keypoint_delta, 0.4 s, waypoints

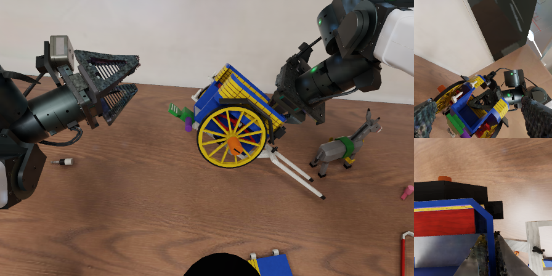R 124 337 395, -56 79 25, 79 60 -15, 5. L -119 249 377, 79 -11 61, 23 -87 -44, 77. Camera 567, 2 71 70, 100 -3 0

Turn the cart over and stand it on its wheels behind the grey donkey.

R500477491534517516531505526 L500502500501496498499504501
